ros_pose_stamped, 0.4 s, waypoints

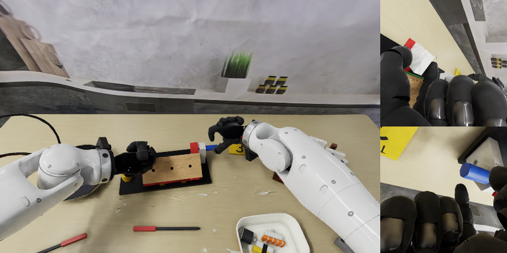R 588 -90 88, -13 49 -86, -99 -13 8, 37, tips -46 -140 186, -28 -184 188, -26 -129 97, -21 -133 86, 2 -125 79. L 551 136 108, 79 10 -61, 12 -99 0, 29, tips -36 130 200, -16 163 195, -20 121 110, -9 124 99, -1 121 84. Camera 163 -12 615, 70 1 -72, 0 -100 -1
right_pose: {position: {x: 0.5876, y: -0.0904, z: 0.0885}, orientation: {x: -0.717, y: 0.645, z: 0.222, w: 0.144}}
right_gripper: {position: 0.0371}
right_thumb: {thumb_x: -0.0456, thumb_y: -0.1403, thumb_z: 0.1864}
right_index: {index_x: -0.0276, index_y: -0.1836, index_z: 0.1883}
right_middle: {middle_x: -0.0256, middle_y: -0.1292, middle_z: 0.0974}
right_ring: {ring_x: -0.0209, ring_y: -0.1334, ring_z: 0.0863}
right_little: {little_x: 0.0020, little_y: -0.1248, little_z: 0.0792}
left_pose: {position: {x: 0.5509, y: 0.1364, z: 0.1079}, orientation: {x: -0.894, y: -0.054, z: -0.443, w: 0.027}}
left_gripper: {position: 0.0286}
left_thumb: {thumb_x: -0.0362, thumb_y: 0.1304, thumb_z: 0.2003}
left_index: {index_x: -0.0160, index_y: 0.1626, index_z: 0.1949}
left_middle: {middle_x: -0.0203, middle_y: 0.1212, middle_z: 0.1095}
left_ring: {ring_x: -0.0087, ring_y: 0.1235, ring_z: 0.0989}
left_little: {little_x: -0.0005, little_y: 0.1215, little_z: 0.0841}

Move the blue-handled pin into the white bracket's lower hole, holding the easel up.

right_pose: {position: {x: 0.5850, y: -0.0860, z: 0.0766}, orientation: {x: -0.717, y: 0.645, z: 0.222, w: 0.142}}
right_gripper: {position: 0.0362}
right_thumb: {thumb_x: -0.0447, thumb_y: -0.1410, thumb_z: 0.1862}
right_index: {index_x: -0.0275, index_y: -0.1835, index_z: 0.1883}
left_pose: {position: {x: 0.5516, y: 0.1371, z: 0.1076}, orientation: {x: -0.894, y: -0.054, z: -0.444, w: 0.028}}
left_gripper: {position: 0.0282}
left_thumb: {thumb_x: -0.0360, thumb_y: 0.1306, thumb_z: 0.2003}
left_index: {index_x: -0.0158, index_y: 0.1624, index_z: 0.1948}
